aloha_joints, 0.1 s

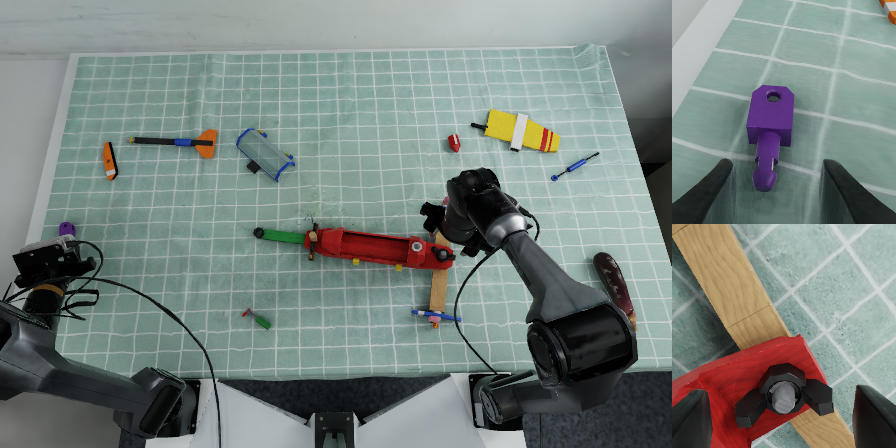R joints 16 95 -65 -5 66 57, 283 -230 101, -2 -8 -100, -61 -79 8, 59. L joints 63 111 -36 59 -48 -21, 298 555 34, 82 20 -54, 25 -97 1, 34. Camera 6 0 928, 36 -1 -93, -2 -100 0
[1.091, 1.943, -0.621, 1.037, -0.839, -0.374, 0.33, 0.288, 1.654, -1.126, -0.087, 1.154, 0.992, 0.57]

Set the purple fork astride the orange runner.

[1.087, 1.978, -0.657, 1.021, -0.866, -0.353, 0.33, 0.288, 1.654, -1.126, -0.087, 1.154, 0.992, 0.57]
